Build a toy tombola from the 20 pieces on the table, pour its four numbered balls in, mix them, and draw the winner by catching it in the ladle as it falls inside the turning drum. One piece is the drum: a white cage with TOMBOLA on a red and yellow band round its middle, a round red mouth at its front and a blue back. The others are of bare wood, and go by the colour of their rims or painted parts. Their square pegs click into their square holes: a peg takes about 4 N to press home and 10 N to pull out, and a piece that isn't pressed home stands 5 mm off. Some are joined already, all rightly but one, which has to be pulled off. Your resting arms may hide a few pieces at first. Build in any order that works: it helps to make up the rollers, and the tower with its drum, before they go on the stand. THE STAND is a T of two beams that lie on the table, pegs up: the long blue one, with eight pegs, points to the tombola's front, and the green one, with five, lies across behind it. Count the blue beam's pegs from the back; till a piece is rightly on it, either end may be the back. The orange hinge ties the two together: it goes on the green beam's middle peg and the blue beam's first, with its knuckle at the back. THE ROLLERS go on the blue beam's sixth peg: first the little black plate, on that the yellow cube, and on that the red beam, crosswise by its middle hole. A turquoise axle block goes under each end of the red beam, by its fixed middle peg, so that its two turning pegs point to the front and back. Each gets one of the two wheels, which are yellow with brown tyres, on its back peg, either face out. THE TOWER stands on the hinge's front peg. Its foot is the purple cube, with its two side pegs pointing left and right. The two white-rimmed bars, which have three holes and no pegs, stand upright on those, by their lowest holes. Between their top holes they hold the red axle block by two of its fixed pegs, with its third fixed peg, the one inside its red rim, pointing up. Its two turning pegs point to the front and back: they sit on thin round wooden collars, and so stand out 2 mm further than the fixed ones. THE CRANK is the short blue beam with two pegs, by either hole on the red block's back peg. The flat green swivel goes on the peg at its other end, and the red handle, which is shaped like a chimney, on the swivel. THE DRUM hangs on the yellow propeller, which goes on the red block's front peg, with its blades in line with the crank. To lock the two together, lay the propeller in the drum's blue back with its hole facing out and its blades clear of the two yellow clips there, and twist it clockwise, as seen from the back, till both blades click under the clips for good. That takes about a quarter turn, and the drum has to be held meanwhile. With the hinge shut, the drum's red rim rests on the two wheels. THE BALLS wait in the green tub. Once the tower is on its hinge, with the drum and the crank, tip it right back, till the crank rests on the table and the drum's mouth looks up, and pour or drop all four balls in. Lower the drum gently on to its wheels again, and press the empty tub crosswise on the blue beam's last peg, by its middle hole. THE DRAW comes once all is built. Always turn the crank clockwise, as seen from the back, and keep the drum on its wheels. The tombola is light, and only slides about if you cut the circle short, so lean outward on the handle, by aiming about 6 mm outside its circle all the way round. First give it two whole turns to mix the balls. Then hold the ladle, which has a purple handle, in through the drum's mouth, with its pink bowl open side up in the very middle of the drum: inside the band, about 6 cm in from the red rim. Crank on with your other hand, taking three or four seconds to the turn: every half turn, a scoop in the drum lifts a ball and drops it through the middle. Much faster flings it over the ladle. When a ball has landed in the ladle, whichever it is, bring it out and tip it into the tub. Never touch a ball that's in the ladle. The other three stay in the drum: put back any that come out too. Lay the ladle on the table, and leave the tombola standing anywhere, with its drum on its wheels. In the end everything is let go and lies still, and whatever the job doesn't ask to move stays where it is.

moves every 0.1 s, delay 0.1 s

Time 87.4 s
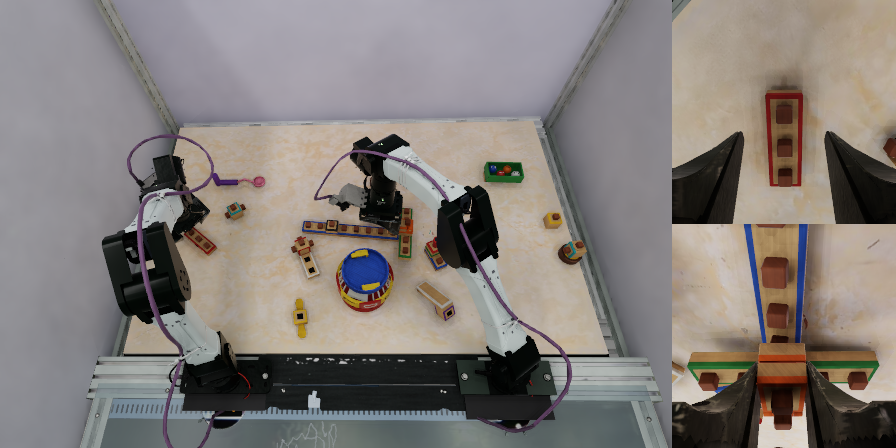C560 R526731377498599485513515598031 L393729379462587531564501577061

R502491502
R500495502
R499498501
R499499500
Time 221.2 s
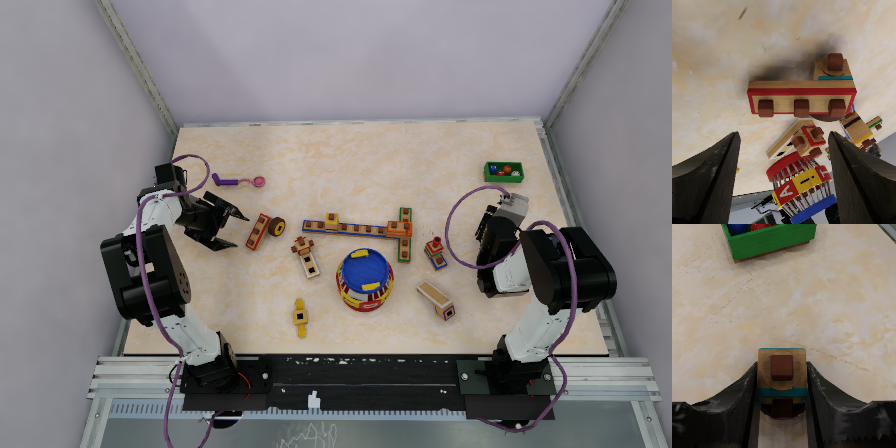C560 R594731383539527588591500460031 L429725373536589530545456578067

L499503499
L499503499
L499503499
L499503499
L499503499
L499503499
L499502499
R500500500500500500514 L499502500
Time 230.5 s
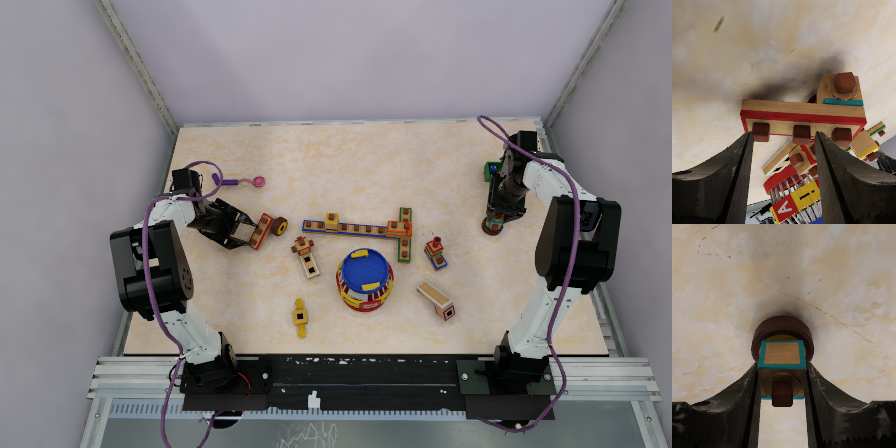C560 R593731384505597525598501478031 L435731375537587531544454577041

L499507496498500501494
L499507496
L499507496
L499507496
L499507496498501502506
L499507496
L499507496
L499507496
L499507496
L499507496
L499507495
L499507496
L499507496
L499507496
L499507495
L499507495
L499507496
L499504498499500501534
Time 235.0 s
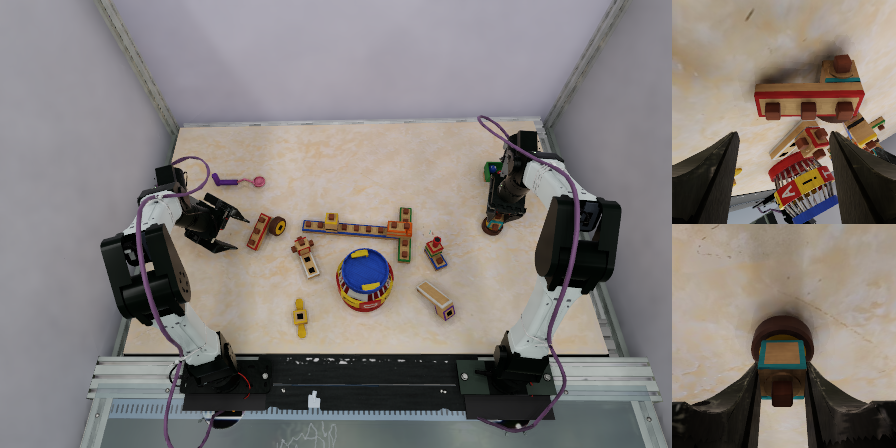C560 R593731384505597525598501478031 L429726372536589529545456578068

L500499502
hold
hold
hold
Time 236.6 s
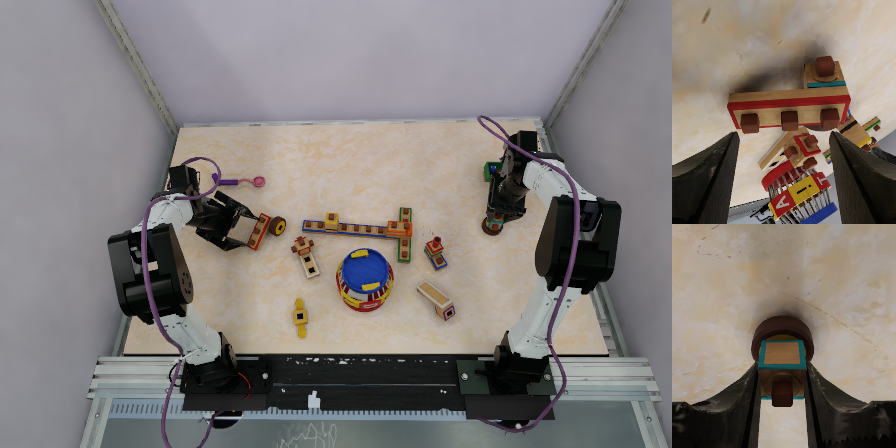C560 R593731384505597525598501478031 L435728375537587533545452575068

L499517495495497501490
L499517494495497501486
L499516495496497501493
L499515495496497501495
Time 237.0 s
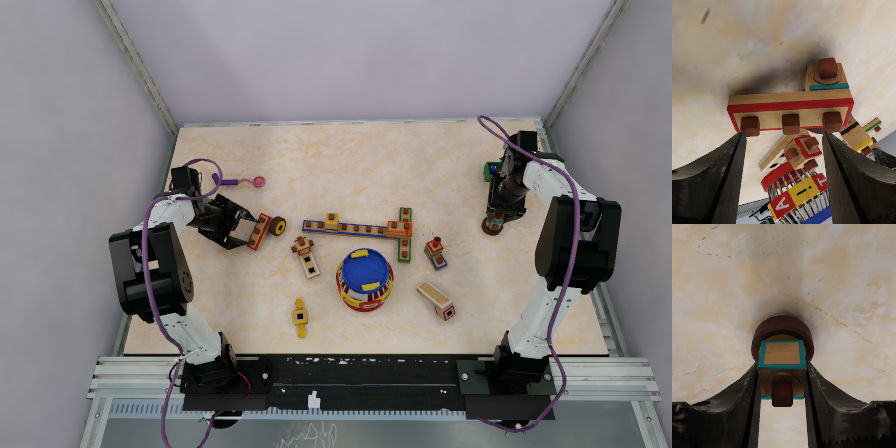C560 R593731384505597525598501478031 L435729375538587532545452576055

L499515495496498501500
L499514495496498501500
L498511496497499502500
L498510497498499502478
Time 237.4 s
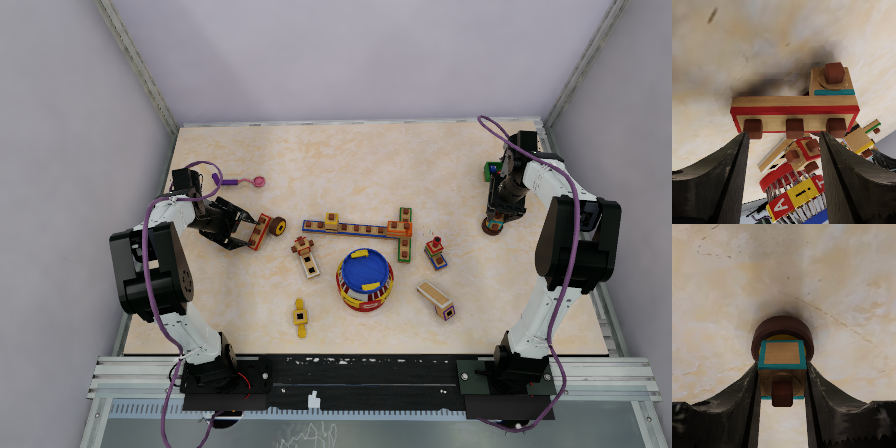C560 R593731384505597525598501478031 L436730375538587531543453577053

L498509497498500502478
L498508499499500502485
L496508498498500503500
L496508497498500503500
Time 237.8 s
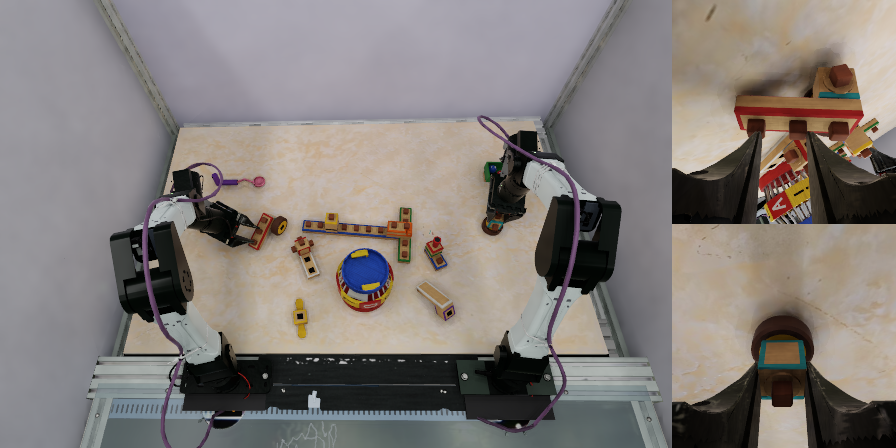C560 R593731384505597525598501478031 L436730375539586532542453577033

L496508497498500503500
L496508497498500503500
L496508497498500503500
L496508497498500503500
L496507497498500503500
L496508497498500503500
L496508497498500503500
L496508497498500503500
L496508497498500503500
L496508497498500503500
L496507497498500503500
L496507497498500503500
L496508497498500503500
L496508497498500503500
L498504498499500501536
L500501500500500500536
L499502498499500501528
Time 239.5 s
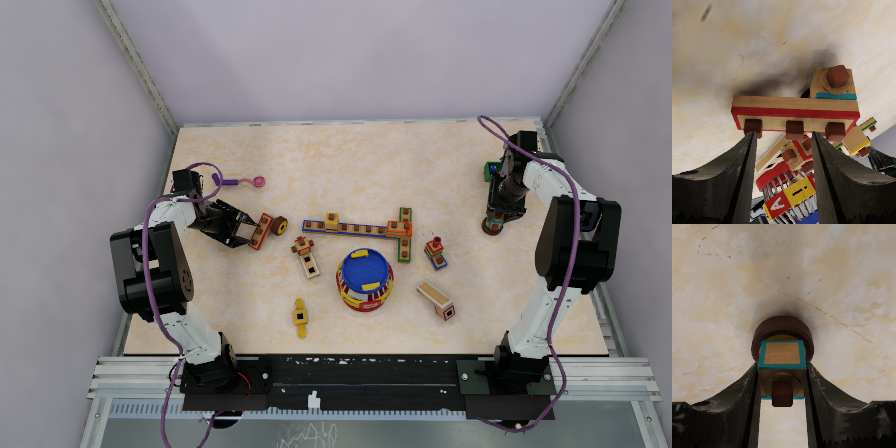C560 R593731384505597525598501478031 L436730375539586532542452577054

L500501496
L499492498500501499500
L498488498
L495482494499502498500
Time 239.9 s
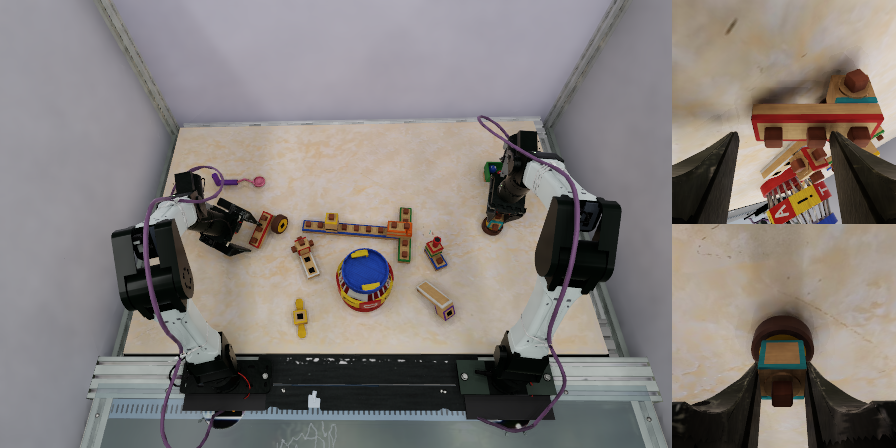C560 R593731384505597525598501478031 L435733374537588530542456579069

L493477490498503497500
L483466490499503498500
L473456493501502500500
L477463502505500501500
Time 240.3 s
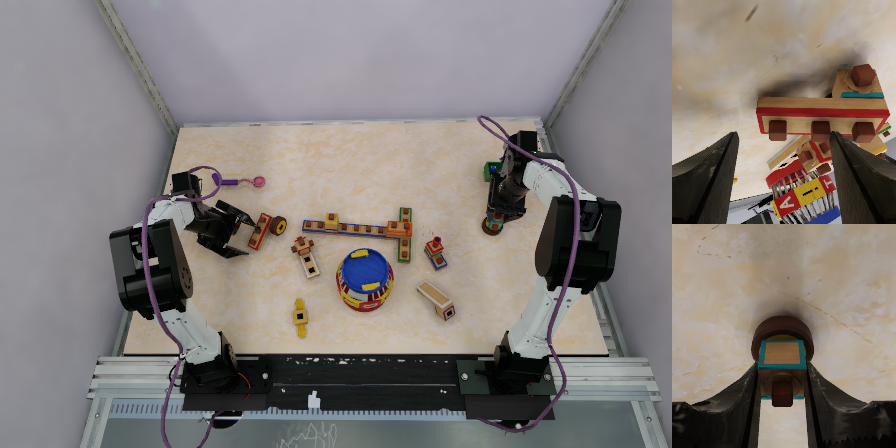C560 R593731384505597525598501478031 L433732372537589526543459580069

L487474508507500503500
L499483505506501502500
L504485503505502500500
L503485503505501499500
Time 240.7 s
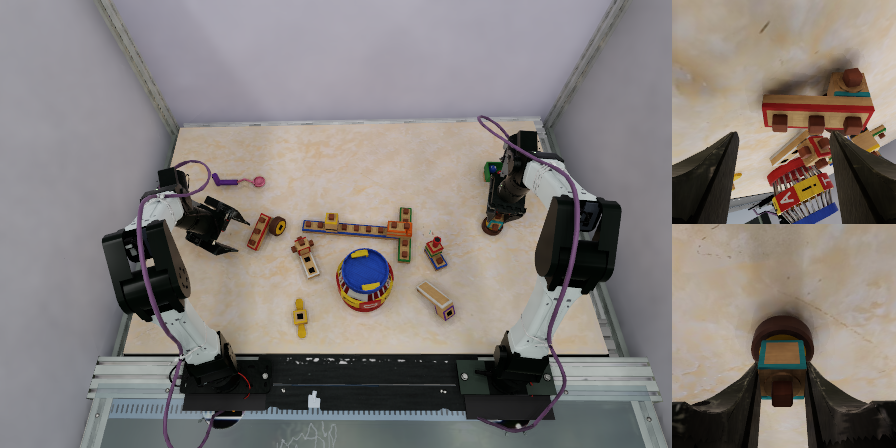C560 R593731384505597525598501478031 L428729372535590527543459581069

L504484502504501499500
L503484502504501499500
L503484502504501499500
L503484502504501499500
L502484502504501499500
L502484502504501499500
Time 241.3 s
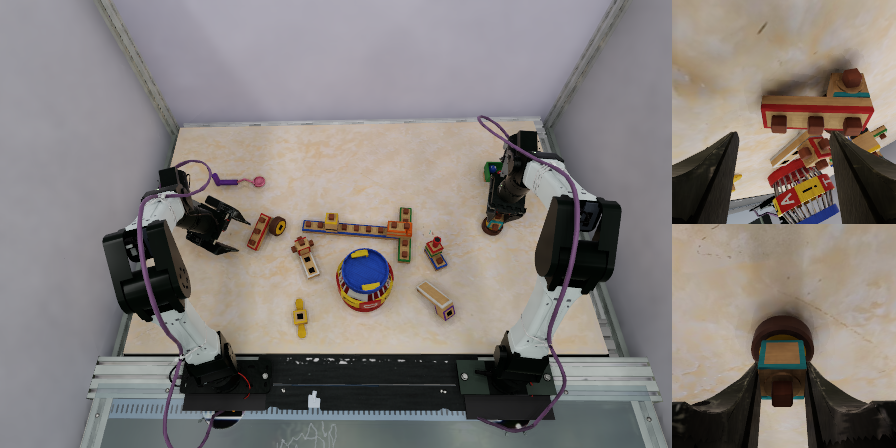C560 R593731384505597525598501478031 L429729372534590527544459580069

L502486502504501498500
L502490501502501498500
L502494501
L502497501
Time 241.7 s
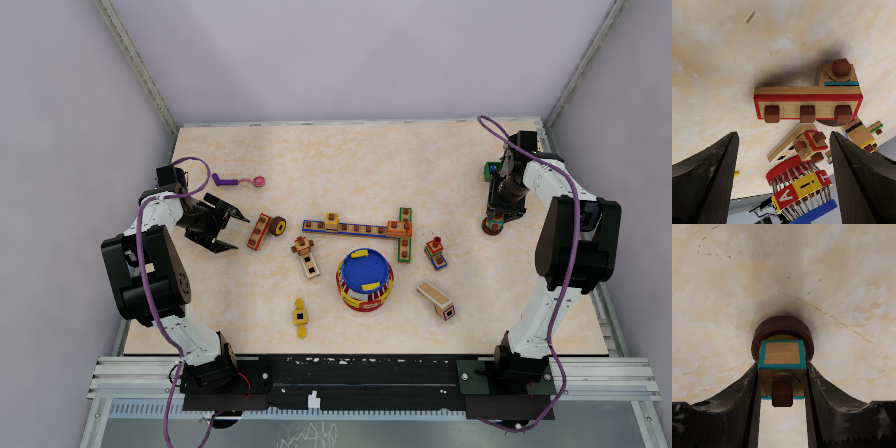C560 R593731384505597525598501478031 L429726372535589529544457579069

L501497502
L500498503
hold
hold
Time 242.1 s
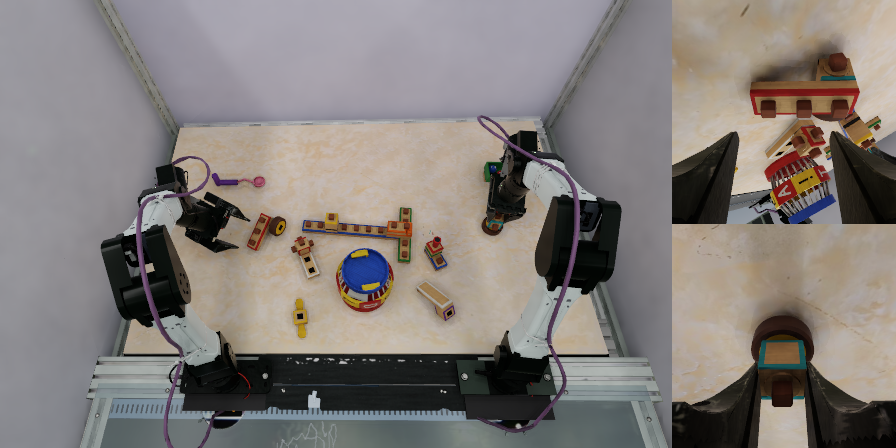C560 R593731384505597525598501478031 L429725373536588530544456578069

L500502500
L500503500
L500503500
L500503500
L500503499
L499502500
L499503500
L500503501500499500500
L501503503
L503506505502498500500
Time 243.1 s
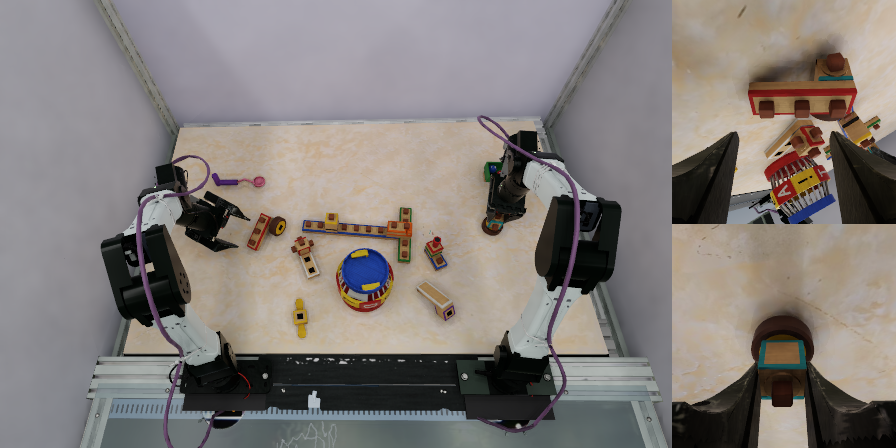C560 R593731384505597525598501478031 L429725373536588530544456578069

L505509506502498501500
L507512505
L509515501
L508517500499497500500
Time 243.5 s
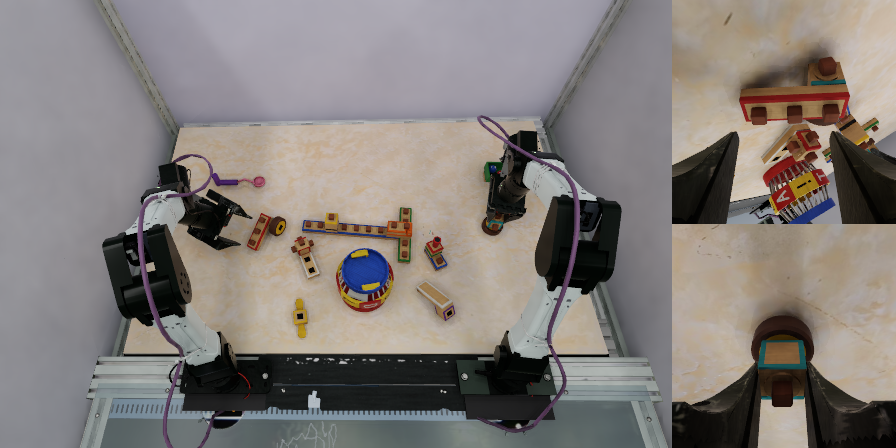C560 R593731384505597525598501478031 L431726375536588532545454576069

L507518500498497500500
L507518500498497500500
L507518499498497500500
L506516498498497501500
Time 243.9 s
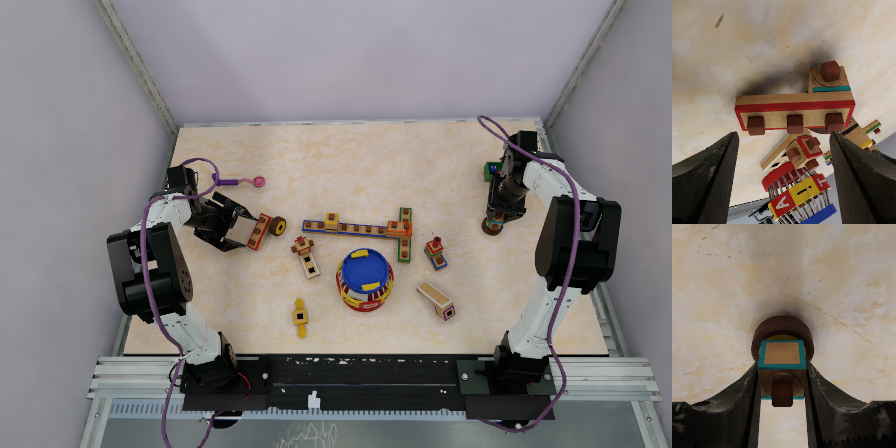C560 R593731384505597525598501478031 L434729375537587532544454577069

L504513497498497501500
L502510497498498501489
L500510496497498501489
L499510495497498501485
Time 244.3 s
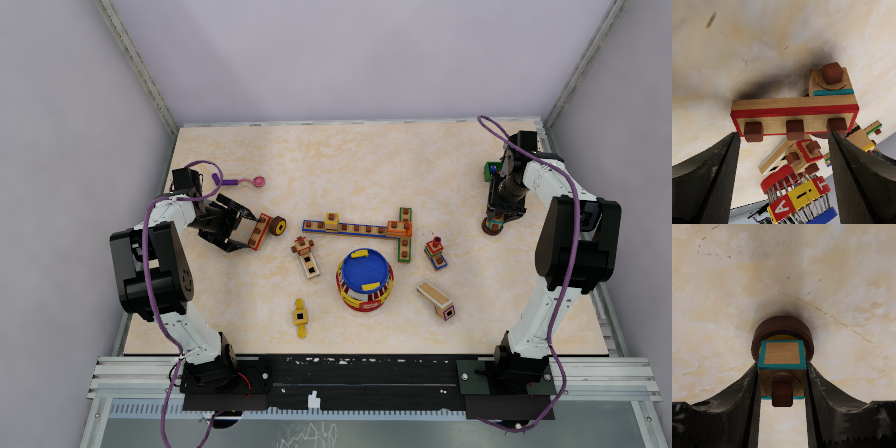C560 R593731384505597525598501478031 L435730375537587532544453576063

L499510494497498501493
L499509494497498502495
L499508495497498502500
L499507496498498502500
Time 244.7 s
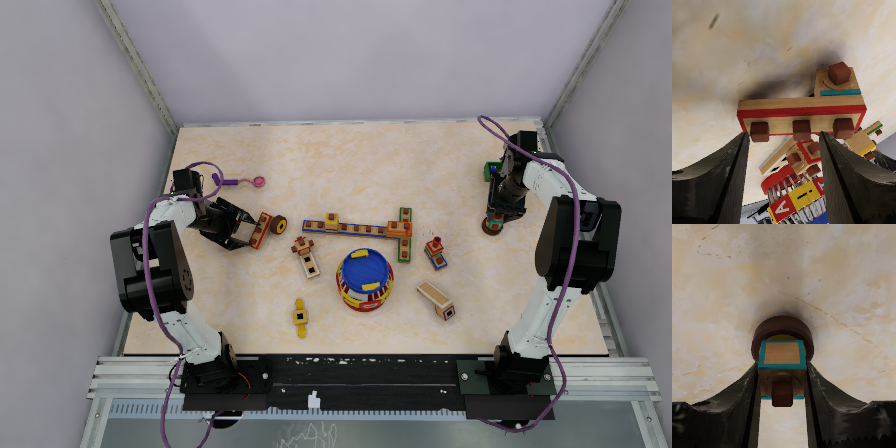C560 R593731384505597525598501478031 L435731375537587531544454577053

L499504498
L499503499499498501478
L499501500500499501478
L499500499499500501484
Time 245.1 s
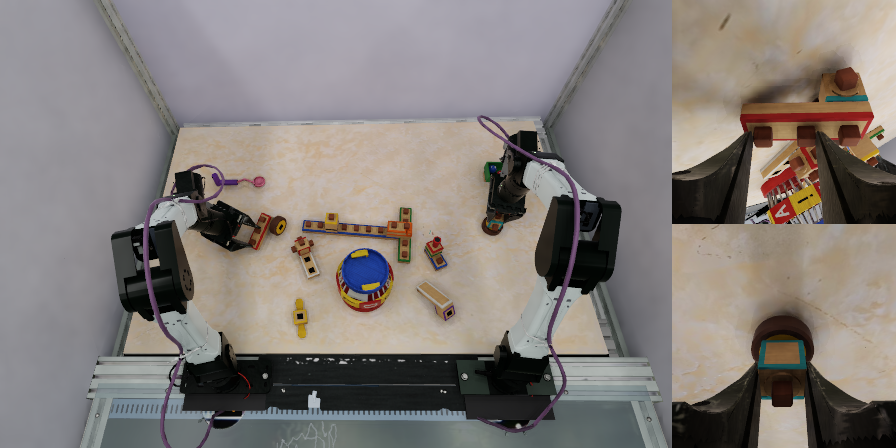C560 R593731384505597525598501478031 L436733374536588531543455578046

L498500498499500501487
L499500498499500501487
L499500499499500500487
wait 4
R500499498 L500498497
R500497497498500500490 L501497495497500499490
R499492495 L501487493497501500490
R499487494497501501490 L501479490495502500490
R494478494497503502490 L506463493500509505490
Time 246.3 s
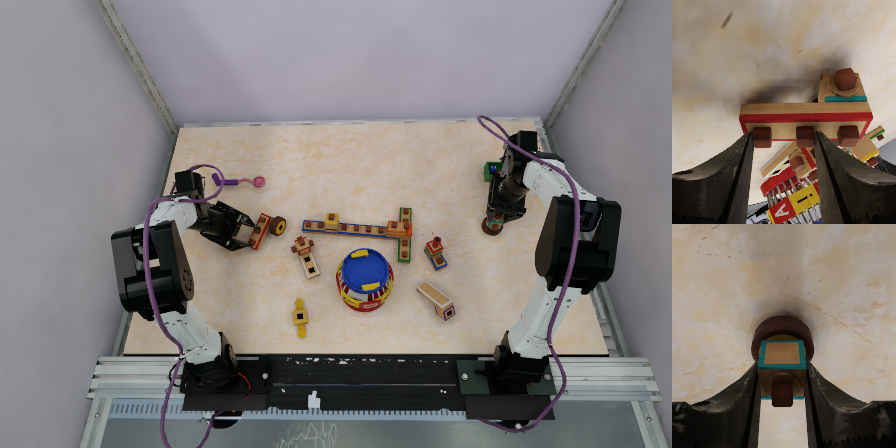C560 R593731383505597525598501478031 L435732374536589529543457579045

R489469494497505504490 L512449499506517510490
R478463500501511507490 L522442511517527515490
R468460504504516510490 L530442520524535518490
R458461503504519512490 L536453519526538519490
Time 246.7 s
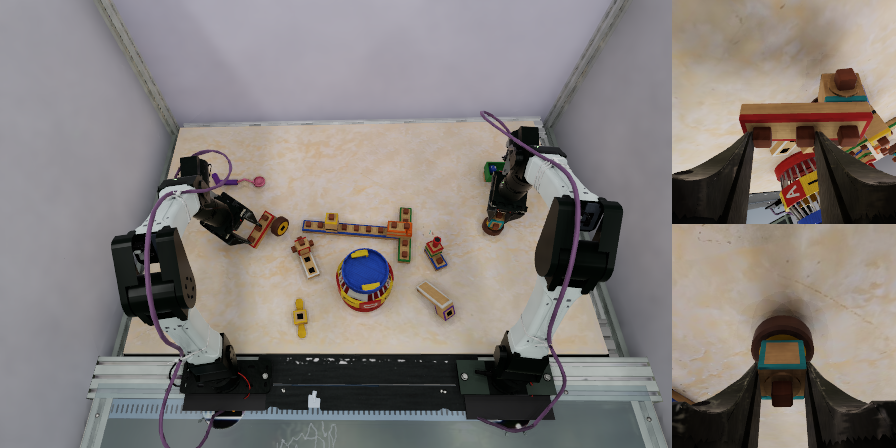C560 R591728382504598521596502472031 L439722373530592525559462571045

R454458502506520514490 L538463517526538519490
R455455502506520514490 L539467515526538519490
R456454501507520514490 L540465517527537518490
R456456500506520514490 L542460520530537517490
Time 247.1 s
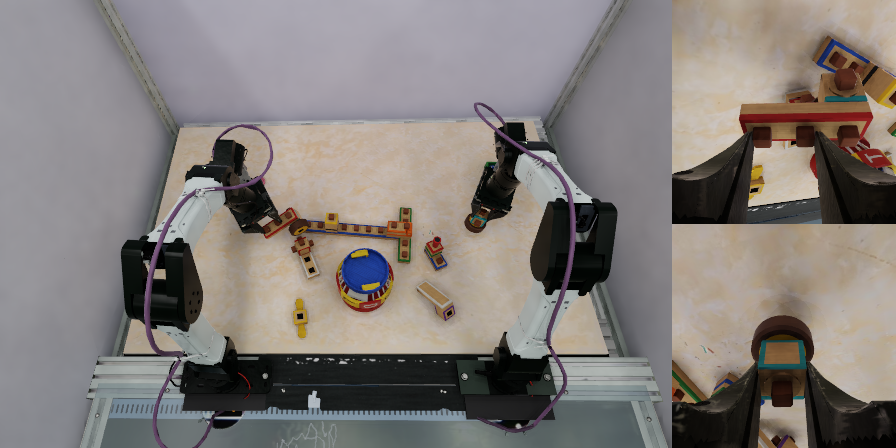C560 R579723382498598521590511457031 L452716374524592530587466536045

R455458499505520515490 L544457521532536516490
R455459497503521515490 L547456519533536514490
R456459496502521516490 L549454518533535513490
R456459495502521516490 L551451517534534511490
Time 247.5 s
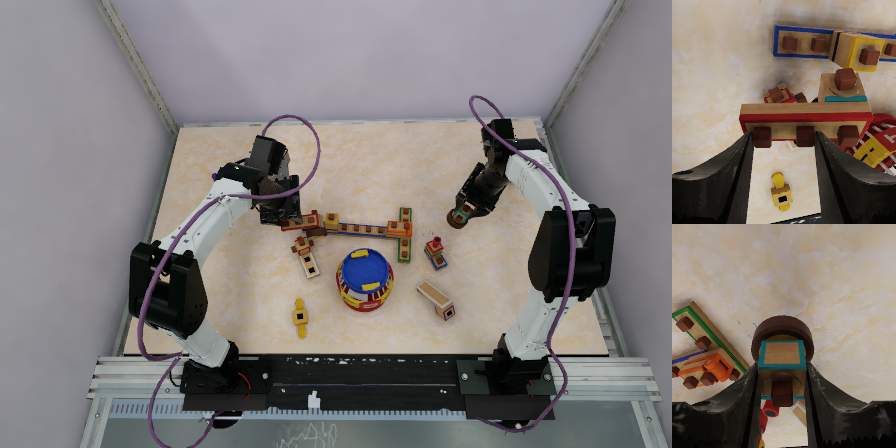C560 R566717381491597522578521441031 L467710373521589540598481489045

R457458494502521516490 L553449516534533510490
R457457493501520516490 L554446512534532509490
R458458491500520516490 L555443509535531508490
R459459489498520516490 L556441505535530506490
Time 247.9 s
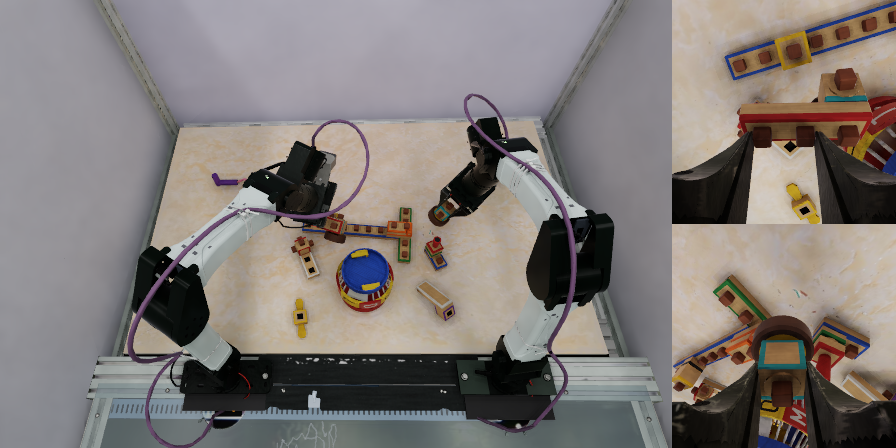C560 R556712379484596523565528429031 L481704371524584548591498458045

R460459488498520516490 L556439502535529504490
R461458486497520516490 L557437498535528502490
R461457485497520516490 L558435496536527501490
R463458483496518515490 L560436490537526498490
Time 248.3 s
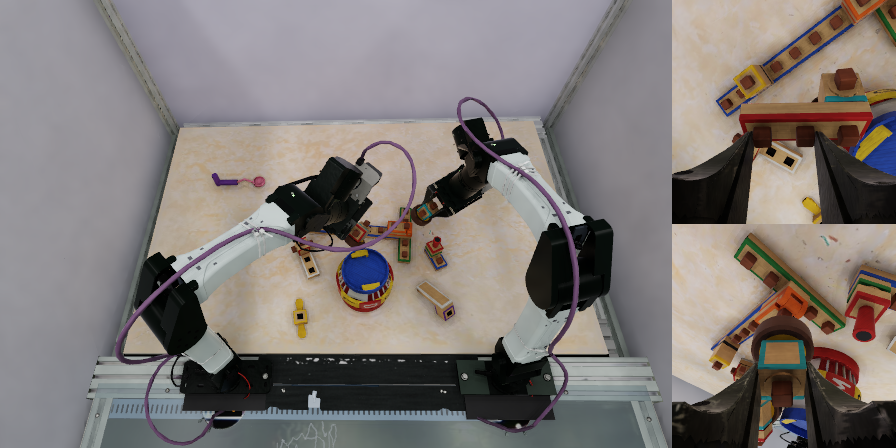C560 R545707376478595522549531418031 L496697366532576557572520433045

R465460482496516514490 L562438484536525496490
R472464484498511511490 L562451484532522493490
R477466486501507508490 L560468485526519493490
R484469490503503505490 L545486497516511493490
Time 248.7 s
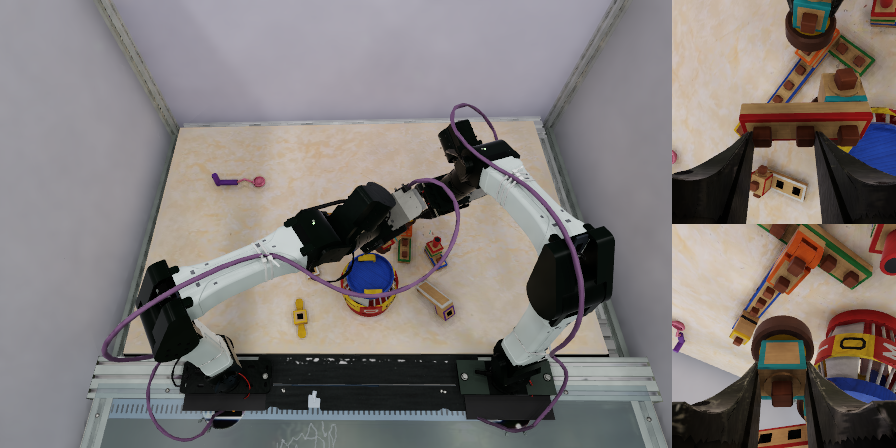C560 R535702372472594521535530411031 L514688357547561563550541424045

R489472492504500504490 L535495506509505493490
R493474494504500503490 L523497513505501493490
R496475496504500503490 L517494512504500494490
R497475497504500503490 L514486510504500492490
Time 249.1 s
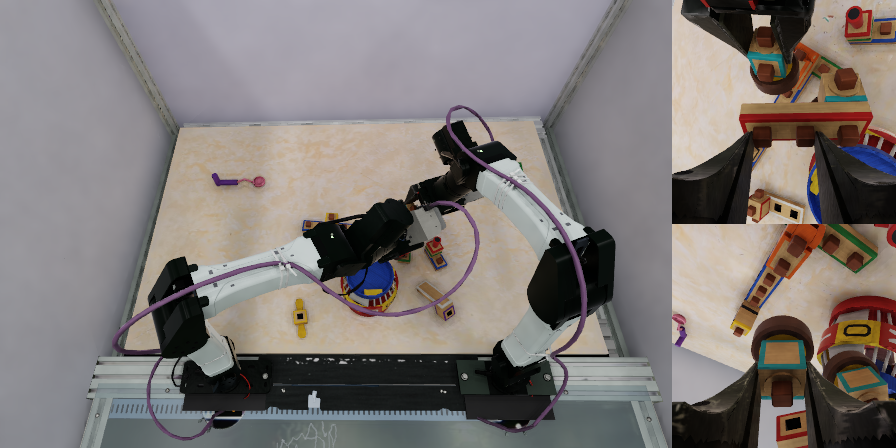C560 R533701371471594520534530411031 L521691355550559563543546422045

R497475497504500503490 L513481509505500491490
R496475498504500503490 L513479509505500491490
R497476498505500503490 L513479509505500491490
R497478498504500503490 L513479509505500491490
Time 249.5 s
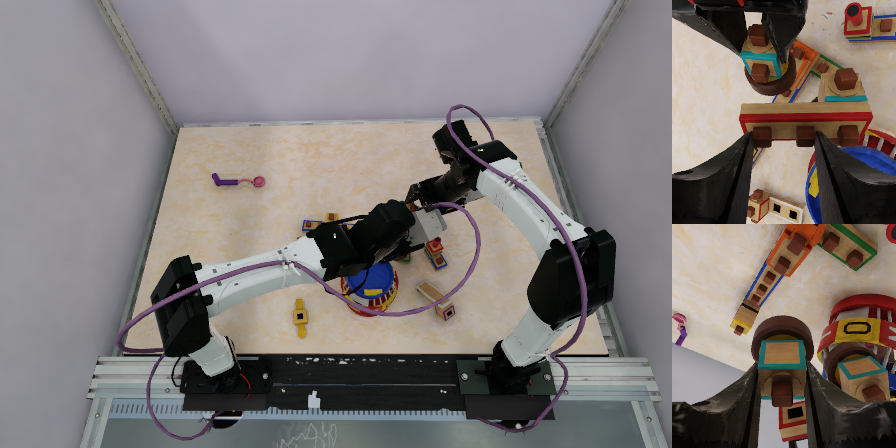C560 R533699371471593521534531411031 L522692355550560563543546422045

R498485497503500502490 L512480509505500491490
R498494498 L511482508504500492490
R498502499 L508485506503500494490
R499505500 L505490504502500496490
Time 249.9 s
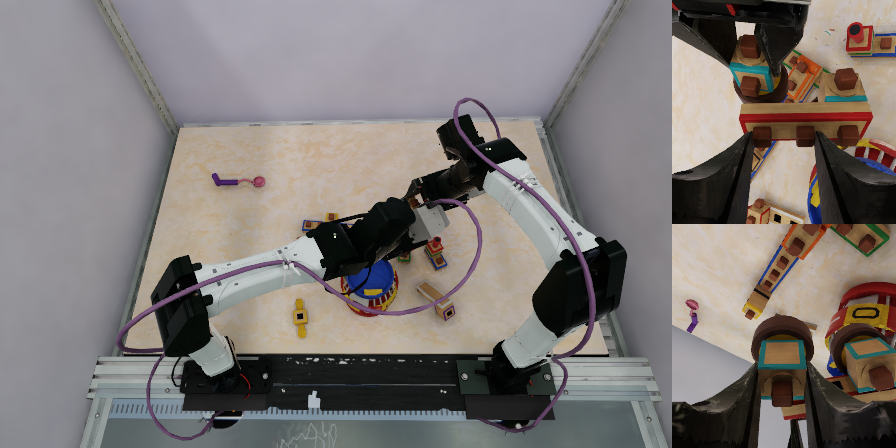C560 R532694370469592525533535412031 L524688357554554565546546424045

R500505500 L501496503
R500505500
R500505500 L498503500
R500505500 L498503499
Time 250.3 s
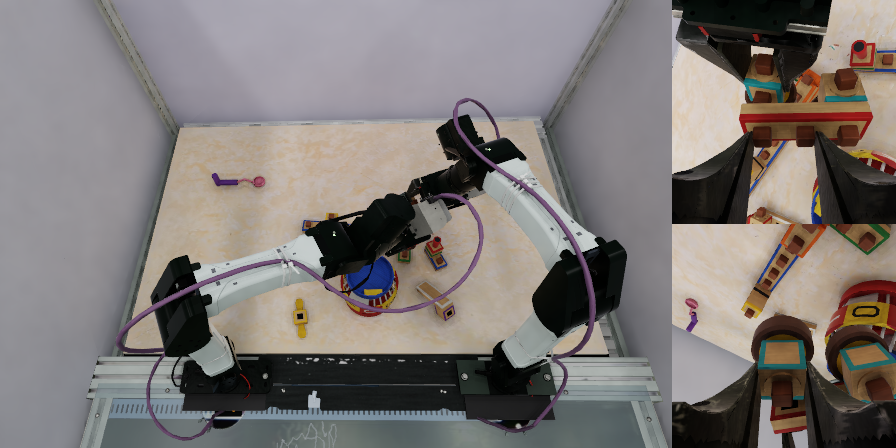C560 R532694370469592525533535412031 L525686358555552566547546425045

R500505500 L499503498
R500505501 L499503498
R500505500 L499503498
R500504500 L499503498
R500505500 L499503498
R500504501 L499503498
R500503501 L499503498
R500502501 L499503498
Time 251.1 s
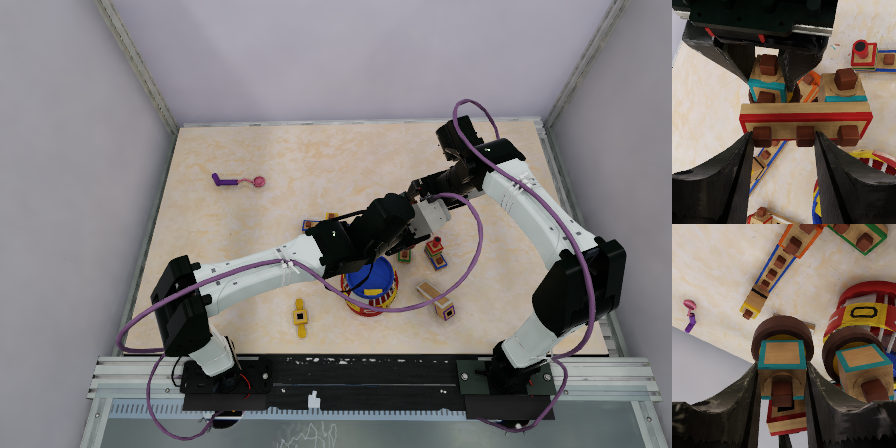C560 R532695370469592524533534412031 L525686358555552566547546425045

L499503498
L499503499
L499503499
L499503498
L499502499
L499502499
L500502499
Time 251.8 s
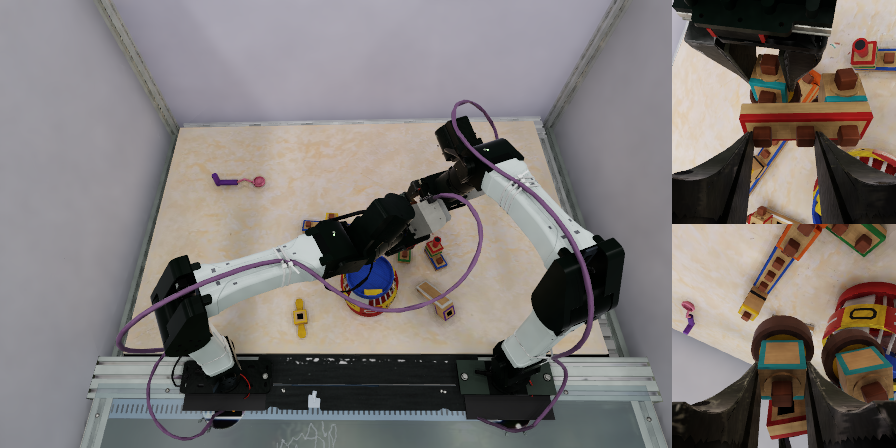C560 R532695370469592524533534412031 L525687358554552566547546425045

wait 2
L500502501499500500490
R500500500 L501503502498499499490
L502504503
L504504504
L505504505
L505503505
R499499500 L506500506
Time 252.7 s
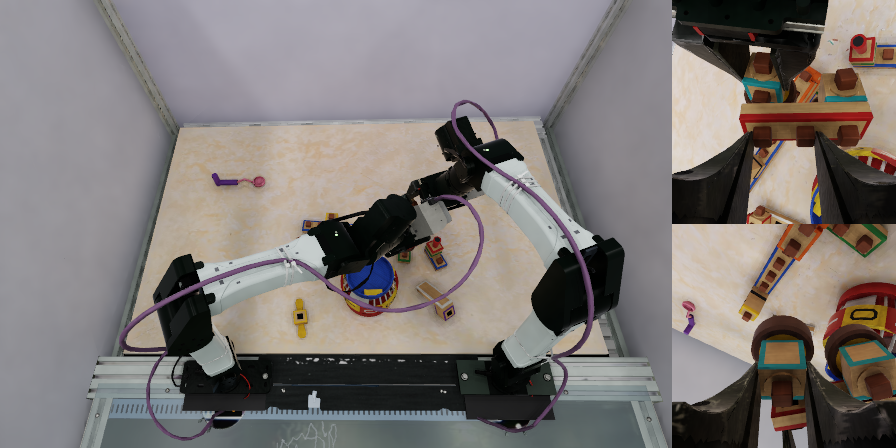C560 R532695370469592524533534412031 L525689358553554565546546424045

R499498499500499501490 L506497506
R498498499 L507496506500499497490
R497498498 L507494505501499496490
R498498497499499501490 L505493507501499496490
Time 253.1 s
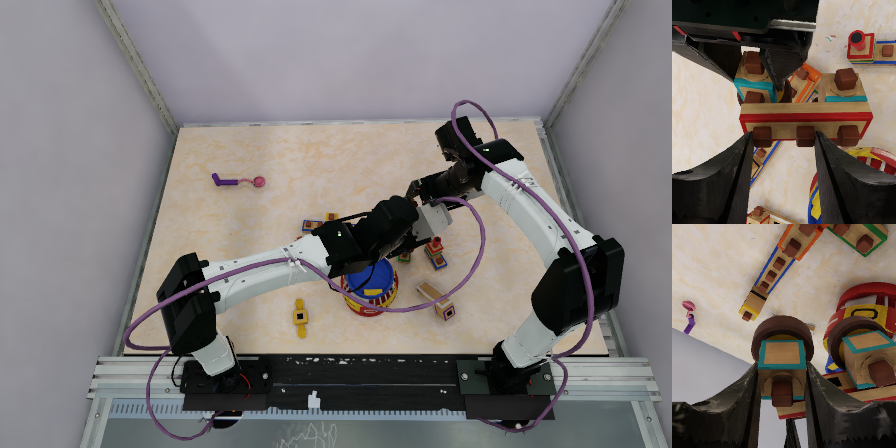C560 R532695370469592524533534412031 L525690358553555565545546424045

R498498497 L503495510501499497490
R499498495 L501496512501498497490
R499499494498499501490 L499498514501497498490
R499499494 L500498513501497498490
R499498493498498501490 L501498511501498498490
R499498496498499501490 L503497509501499497490
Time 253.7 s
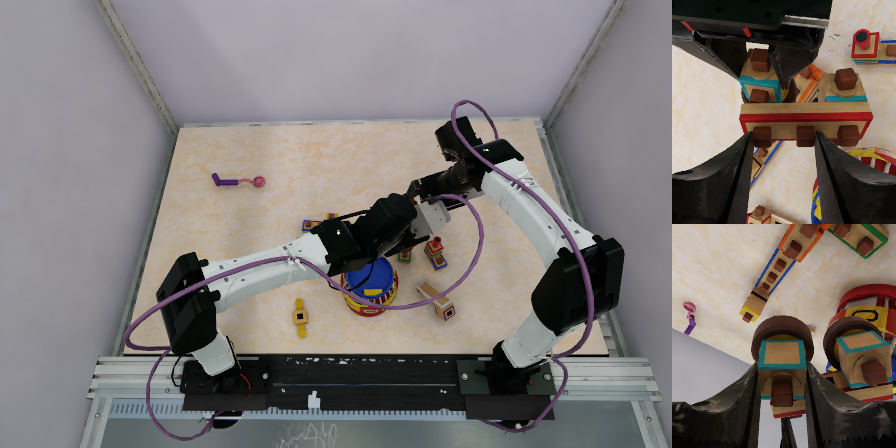C560 R532695370469592525533534412031 L525691359552555565546546424045

R499498499499500501490 L504495507501500496490
R499498499 L504495508501500496490
R499498499 L504495508501500496490
R499498498 L504495507501500497490
R499498498 L503495507501499497490
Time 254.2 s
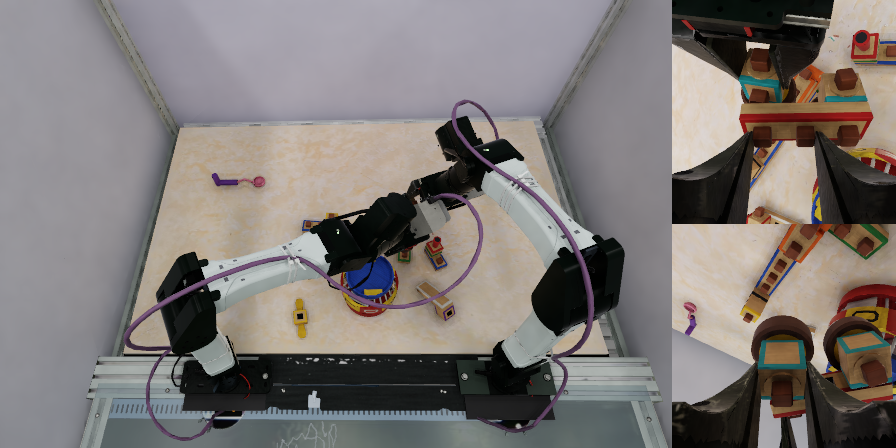C560 R532695370469592525533535412031 L525691359553555564546545424045

R499498498 L503495507502499497490
R499498498 L503495507502499497490
R499498498 L503495507502499497490
R499498498 L503496506501499497490
R498498498 L503497504
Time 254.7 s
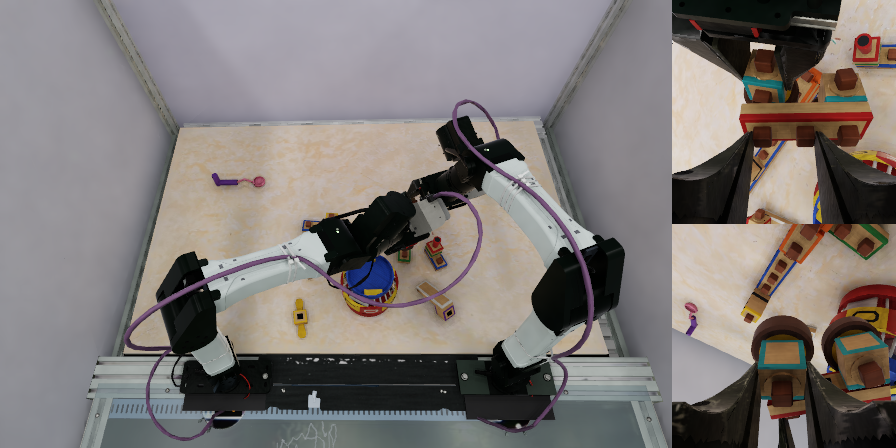C560 R532695370469592525532535412031 L525690360553554565547545424045

R498498498 L503498503
R497499498 L502498502
R497499497 L502499502
R497499497 L502499501
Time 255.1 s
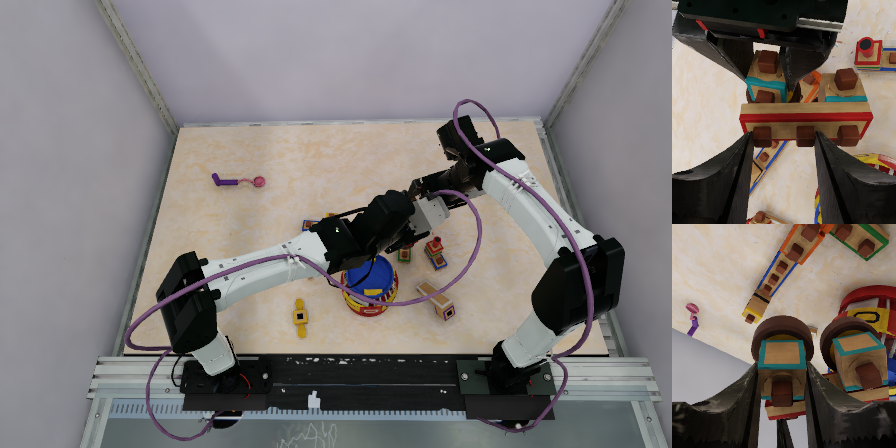C560 R533695371469592525532535412031 L525690361554554565547545424045

R497499497 L502499501
R497499497 L502498501
R497499496 L502498501
R497499496 L502498501
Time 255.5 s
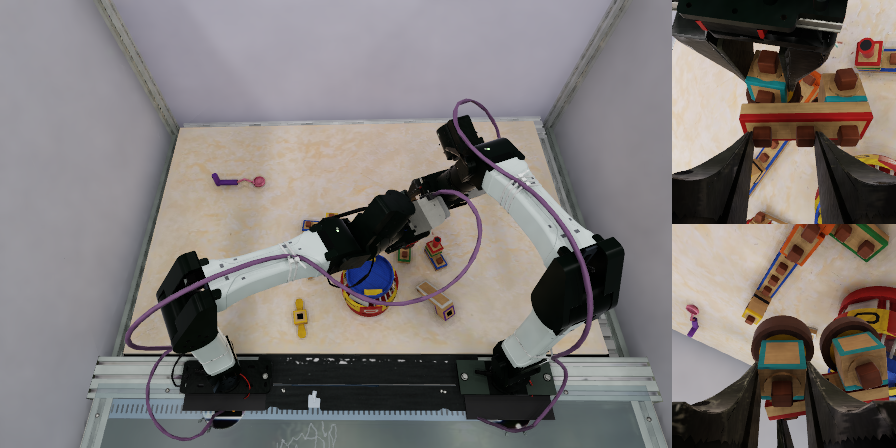C560 R533695371470592525532534412031 L525690361554553565547545424045

R497499496 L501498501
R497498496 L501498500
R497499497 L501498500
R497498497 L501498500
R497498497 L501498500
R497498498 L499499499
R497498498 L496500497500500501490
R497498498 L498498495500501500490
R497498498 L500494492500502500490
R497498498 L501493492
R497498498 L502492491501502499490
R497498498 L502492491
R498499499 L501494491
R498499499 L501494492
R498499499 L501494492
R498499498 L501494492
R498499498 L501494492
R498499498 L502494492
R499499498 L501494492
R499499498 L501494492
R498499498 L501494492
R498499499 L502494492
R499499499 L501494492
R499499499 L501494492
R499499498 L501494492
R498499499 L501494492
R499499499 L501494492
R499499499 L501494492
R499499499 L501494492
R499499499 L501494492
R498499499 L501494492
R499499499 L501494492
R499499499 L501494492
R499499499 L501494492
R499499499 L501494492
R499499499 L501494492
R499499499 L501494492
R499499499 L501494492
R499499499 L501494492
R499499499 L501494492
R499499499 L501494492
R499499499 L501494492
R499499499 L501494492
R499499499 L501494492
R499499499 L501494492
R499499499 L501494492
R499499499 L501494492
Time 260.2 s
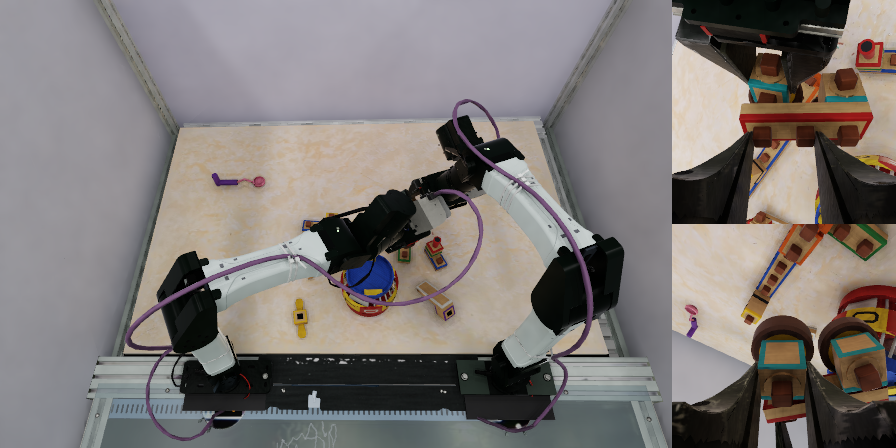C560 R533695371470592524532534412031 L525689361553553566548545425045

R499499499 L501494492
R499499499 L501494492
R499499499 L501494492
R499499499 L501494492
R499499499 L501494492
R499499499 L501494492
R499499499 L501494492
R499499499 L501494492
R499499499 L501494492
R499499499 L501494492
R499499499 L501494492
R499499499 L501494492
R499499499 L501494492
R499499499 L501494492
R499499499 L501494492
R499499499 L501494492
R499499499 L501494492
R499499499 L499497495500501500490
R499499499 L496500497500500500490
R499499499 L497498495
R499499499 L497496492499501500490
L498494492
L500493492500502499490
L500494492
L500494492
L500494492
L500494492
L500494492
L500494492
L500494492
L500494492
L500494492
L500494492
L500494492
L500494492
L500494492
L500494492
L500494492
L500494492
L500494492
L500494492
L500494492
L500494492
L500494492
L500494492
L500494492
L500494492
L500494492
L500494492
L500494492
L500494492
L500494492
L500494492
L500494492
L500494492
L500494492
L500494492
L500494492
L500494492
L500494492
L500494492
L500494492
L500494492
L500494492
L500494492
L500494492
L500494492
L500494492
L500494492
L500494492
L500494492
L500494492
L500494492
L500494492
L500494492
L500494492
R502501501 L496495494500501500490
R505502503 L492497495500500500490
R507503504 L490494492
R509505505 L488492489
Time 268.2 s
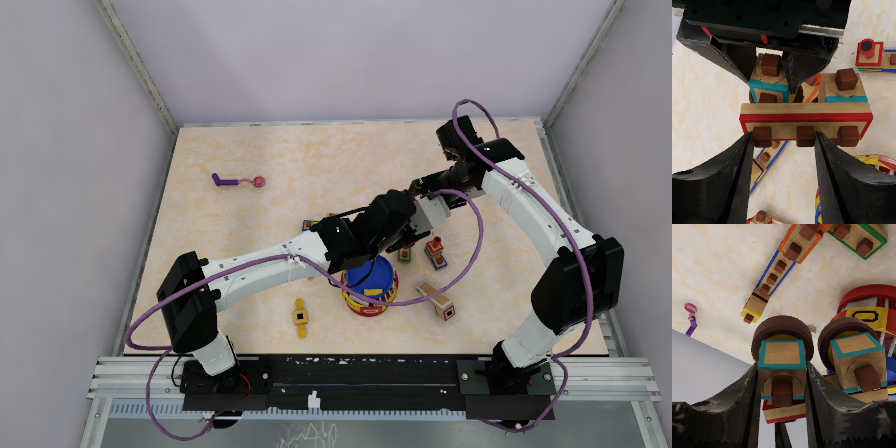C560 R532695370469592524533534412031 L525689361553553566548545425045

R510505505 L490492488500501500490
R511506507500502498490 L493495488
R511506507501503496490 L496500489
R509506506501504495490 L498503491498502502490
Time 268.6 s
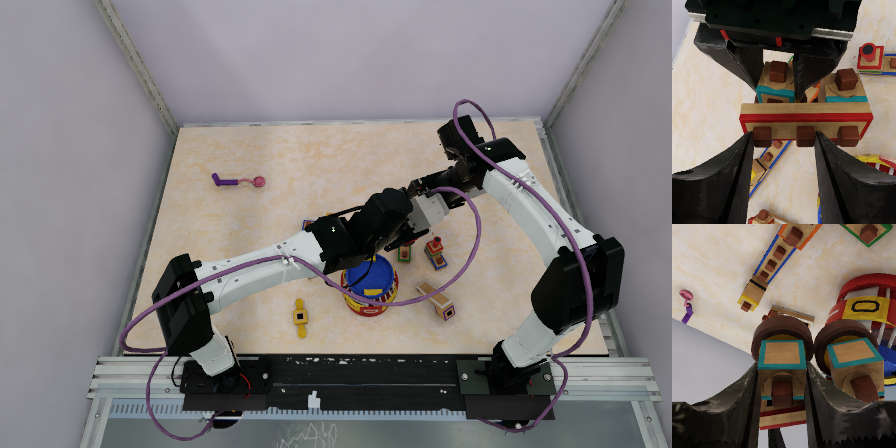C560 R531694369464591522534535413031 L525686361554552566549545425045

R508505505501504495490 L500504492498502502490
R507505505501504495490 L502505493498502502490
R506504504501504495490 L503506494
R506504504501504495490 L504506495
R506504504501504495490 L504506495
R506504504501504495490 L503506495
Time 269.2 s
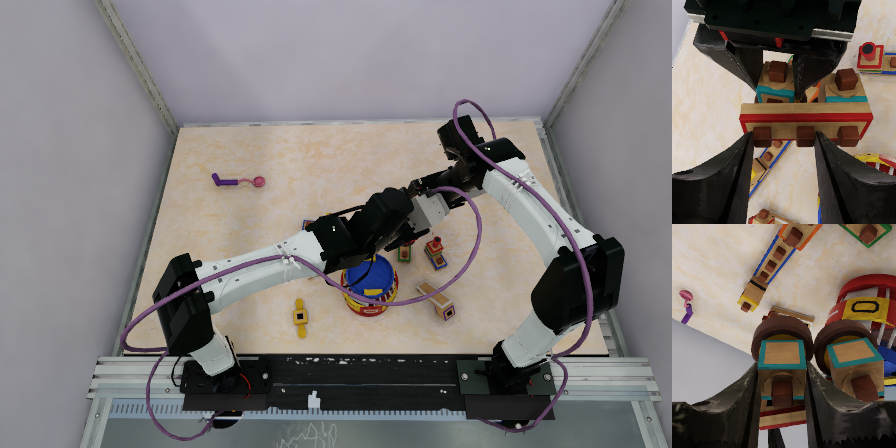C560 R531694369465591522534535413031 L525686361554552566548545425045

R505503504501504496490 L503505494
R505503504501504496490 L503505494
R505503504501504496490 L503505494
R505503504501504496490 L503505494
R505503504501504496490 L503505494
R505503504501504496490 L503505494
R505503504501504496490 L503505494
R505503504501504496490 L503505494
R505503504501504496490 L503505494
R505503504501504496490 L503505494
R505503504501504496490 L503505494
R505503504501504496490 L499503495499501501490
R505503504501504496490 L495500495
R505503504501504496490 L490500491498502502490
R505503504501504496490 L486500487496504503490
R505503504501504496490 L485501483491509504490
R507503505501504496490 L485501480487514505490
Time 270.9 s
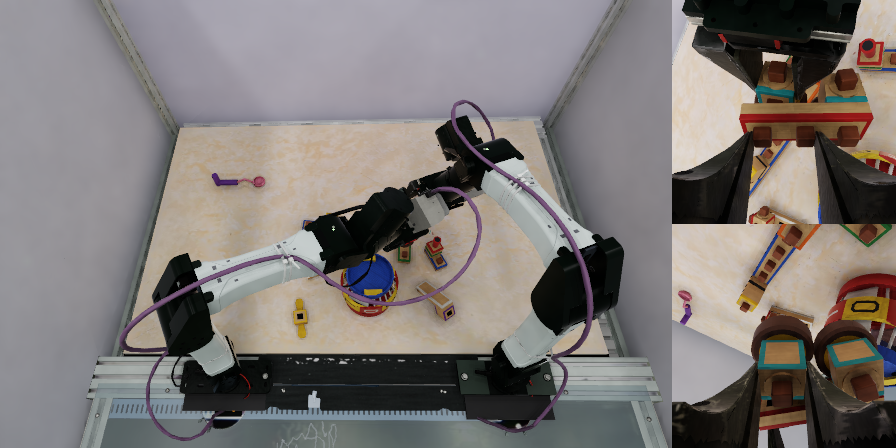C560 R530694369465591522535534413031 L524686360554554565547544424045

R510503507501505496490 L487501481485517505490
R511503509502505496490 L487500482485519506490
R511502510502505496490 L487500482485519507490
R511502512504504495490 L488503480484519508490
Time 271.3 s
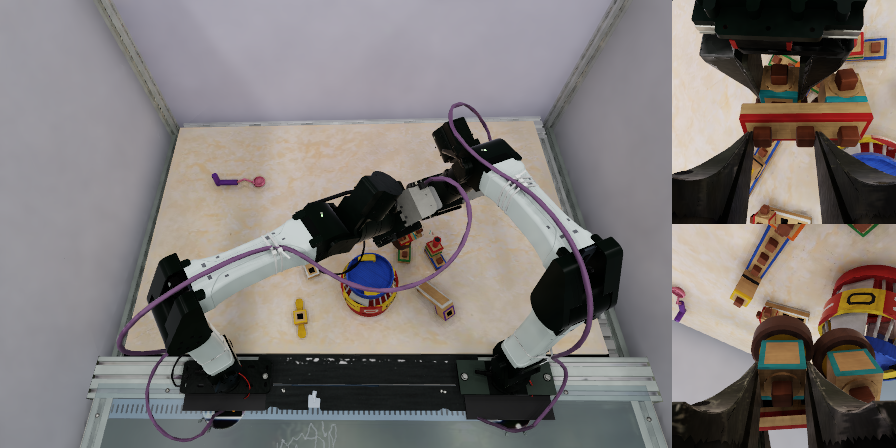C560 R529694367464591519535532412031 L522684360561559553539536415045

R512503512504504495490 L489506480484519509490
R511504511504504495490 L488509480483519510490
R510504510503503496490 L490510484485516509490
R508503508503503497490 L493509488487513508490
